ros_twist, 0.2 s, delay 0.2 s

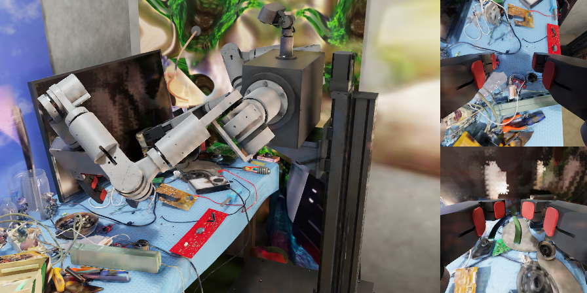R 589 -154 189, 88 -5 -47, -6 -100 0, 9. L 431 339 151, -3 -57 -82, -100 1 2, 106. Camera -420 1593 866, 35 -87 -34, -93 -37 0

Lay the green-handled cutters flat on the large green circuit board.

right_twist: {linear: {x: -0.005, y: -0.067, z: -0.003}, angular: {x: 0.00, y: 0.00, z: -0.16}}
right_gripper: {position: 0.000}
left_twist: {linear: {x: 0.000, y: 0.000, z: 0.000}, angular: {x: 0.00, y: 0.00, z: 0.00}}
left_gripper: {position: 0.106}
